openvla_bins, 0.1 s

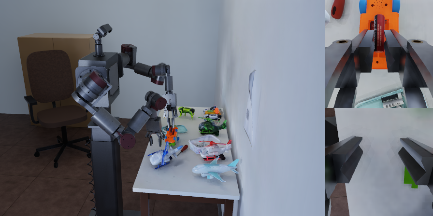R -38 215 1829, 7 79 61, 97 9 -23, 42. L 55 111 1913, 6 100 8, -97 4 25, 12. Camera 879, 0 -94 -34

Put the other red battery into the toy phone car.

128 128 128 128 128 128 132 128 130 130 128 128 128 0
